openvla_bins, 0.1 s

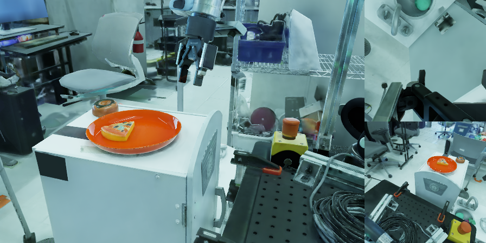R 18 -99 811, -21 97 13, 47 22 -85, 78. Camera 278, 0 -91 -41

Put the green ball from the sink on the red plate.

131 135 134 126 127 129 224
